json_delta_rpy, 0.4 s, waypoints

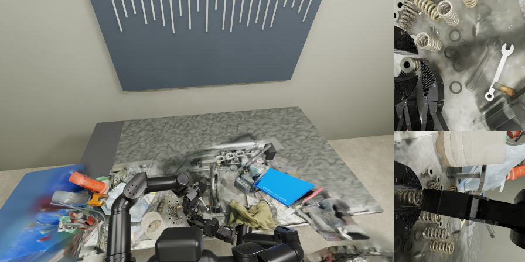R 318 -23 26, 49 85 -20, 87 -50 0, 26. L 328 -21 66, -10 9 -99, -65 -76 0, 32. Camera -83 -59 1214, 70 -3 -71, -6 -100 -2

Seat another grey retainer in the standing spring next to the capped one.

{"right": {"position": {"x": 0.4, "y": -0.4, "z": -0.3}, "rotation": {"roll": -0.1, "pitch": 0.0, "yaw": 0.0}, "grip": 0.36}, "left": {"position": {"x": -5.5, "y": 30.1, "z": 7.4}, "rotation": {"roll": -0.2, "pitch": 0.2, "yaw": -5.1}, "grip": 0.31}}
